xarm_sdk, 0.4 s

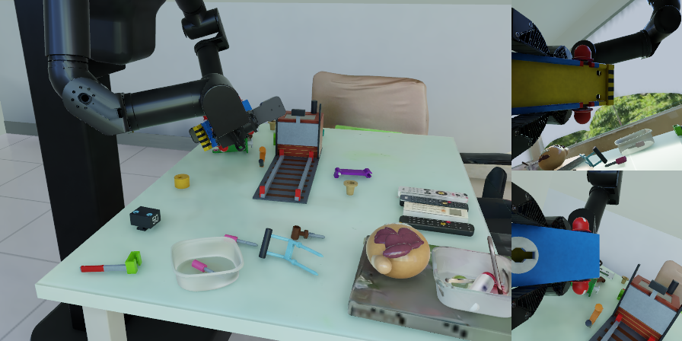R 230 63 197, -37 90 -22, 45 -3 -89, 68. L 228 77 195, 37 -90 22, 45 -4 -89, 68. Camera 648 -1114 556, -26 89 -37, 96 28 0
right.set_servo_cartesian([229.8, 63.0, 196.7, -103.7, -23.3, 27.7])
right.set_gripper_position(552)
left.set_servo_cartesian([227.8, 76.9, 195.1, -76.0, 23.2, -152.4])
left.set_gripper_position(551)

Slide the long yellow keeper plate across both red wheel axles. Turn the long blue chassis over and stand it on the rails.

right.set_servo_cartesian([230.0, 62.9, 196.2, -103.6, -23.3, 27.7])
right.set_gripper_position(225)
left.set_servo_cartesian([228.0, 76.8, 194.6, -76.0, 23.2, -152.4])
left.set_gripper_position(265)
